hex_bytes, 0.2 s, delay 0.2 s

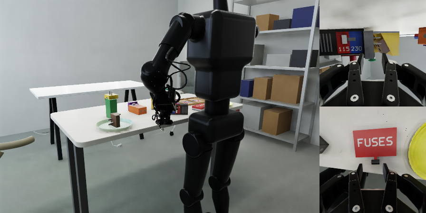R 320 278 1425, -16 99 5, 73 9 67, 46. L 37 305 1265, 5 21 98, -100 -3 5, 38. Camera 369, 0 23 97, 100 0 0

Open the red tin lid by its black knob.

80D7F27FA81080D8137B47FB80C7FA800800800915
